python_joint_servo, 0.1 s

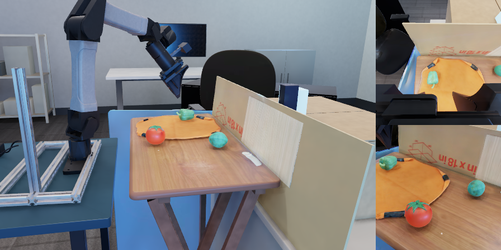R joints 42 96 82 -46 24 35, 316 227 114, 61 2 -79, 2 -100 0, 74. Camera 151 -897 317, 18 94 -28, 98 -19 1
arm.servo_j([0.740, 1.668, 1.427, -0.803, 0.412, 0.604])
arm.gripper.move(0.074)

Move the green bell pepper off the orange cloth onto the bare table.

arm.servo_j([0.771, 1.744, 1.440, -0.781, 0.444, 0.654])
